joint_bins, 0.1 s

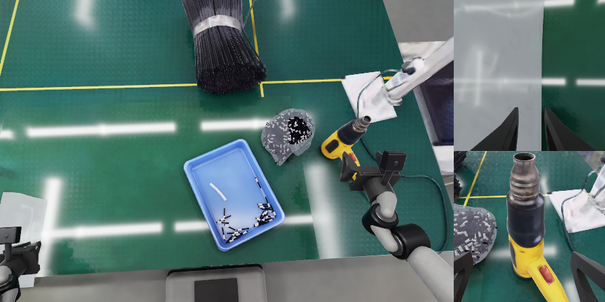R joints -28 76 -49 -97 76 -12 12, 519 -423 200, 91 -7 -40, -8 -100 0, 89. L joints 28 53 29 -104 29 44 -21, 363 525 16, 53 11 -84, -1 -99 -13, 24. Camera 340 -22 852, 32 -6 -95, -8 -100 3

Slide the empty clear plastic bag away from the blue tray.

128 128 128 128 128 128 128 254 128 128 128 128 128 127 128 69
